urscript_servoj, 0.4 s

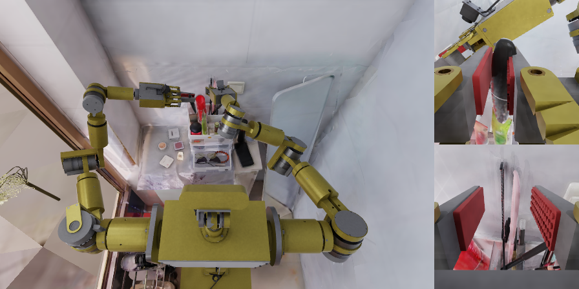R joints -21 109 -154 80 8 -92 -115, 653 7 420, 82 22 -54, 20 -98 -9, 40. L joints 6 66 108 81 78 89 18, 518 103 501, 17 -95 -28, -98 -18 0, 12. Camera -125 -7 1242, 50 0 -87, 1 -100 0
servoj([-0.3688, 1.9054, -2.6921, 1.4049, 0.1387, -1.5979, -2.0063]) # right
rq_move(131) # right
servoj([0.0970, 1.1511, 1.8931, 1.4204, 1.3568, 1.5477, 0.3153]) # left
rq_move(219) # left

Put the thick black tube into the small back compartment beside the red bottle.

servoj([-0.4281, 1.7724, -2.7555, 1.8568, 0.1146, -1.7426, -2.0218]) # right
rq_move(128) # right
servoj([0.0490, 1.2230, 1.9551, 1.3217, 1.4031, 1.5308, 0.3479]) # left
rq_move(237) # left
